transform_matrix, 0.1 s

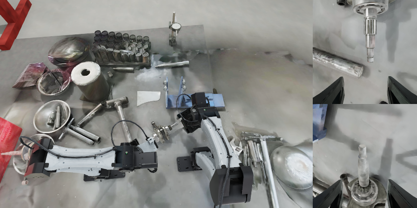R 189 -173 93, 27 33 -90, -81 -42 -40, 54. L 76 53 102, 48 -8 -87, -80 -43 -41, 55. Camera -116 -34 873, 48 -2 -88, -9 -100 -2
right matrix: 0.513 -0.814 0.271 0.189 -0.844 -0.421 0.332 -0.173 -0.157 -0.399 -0.904 0.093; gripper: 0.054
left matrix: 0.344 -0.805 0.483 0.076 -0.899 -0.432 -0.078 0.053 0.272 -0.407 -0.872 0.102; gripper: 0.055

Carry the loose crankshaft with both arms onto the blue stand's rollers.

right matrix: 0.515 -0.813 0.271 0.189 -0.843 -0.423 0.332 -0.173 -0.155 -0.399 -0.904 0.093; gripper: 0.055
left matrix: 0.334 -0.803 0.494 0.076 -0.888 -0.444 -0.122 0.036 0.318 -0.398 -0.861 0.105; gripper: 0.056
